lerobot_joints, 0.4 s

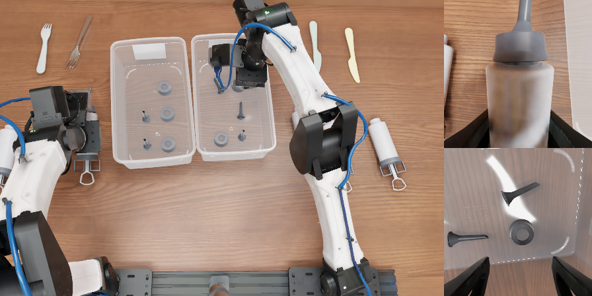R joints 21 147 142 -78 -4 -70, 487 -59 73, 9 11 -99, 100 0 9, 60. L joints 13 87 48 -27 5 10, 329 308 72, 42 1 -91, 3 -100 0, 43. Camera 22 35 892, 32 -4 -95, -1 -100 4
{"right_j1.pos": 21.2, "right_j2.pos": 147.4, "right_j3.pos": 142.2, "right_j4.pos": -77.6, "right_j5.pos": -4.2, "right_j6.pos": -70.3, "right_grip.pos": 63, "left_j1.pos": 13.1, "left_j2.pos": 87.0, "left_j3.pos": 48.2, "left_j4.pos": -26.9, "left_j5.pos": 4.9, "left_j6.pos": 10.0, "left_grip.pos": 46}

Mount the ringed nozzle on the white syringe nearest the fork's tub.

{"right_j1.pos": 21.2, "right_j2.pos": 147.4, "right_j3.pos": 142.2, "right_j4.pos": -77.6, "right_j5.pos": -4.2, "right_j6.pos": -70.3, "right_grip.pos": 63, "left_j1.pos": 12.7, "left_j2.pos": 98.3, "left_j3.pos": 55.3, "left_j4.pos": -32.1, "left_j5.pos": 2.0, "left_j6.pos": 7.4, "left_grip.pos": 39}
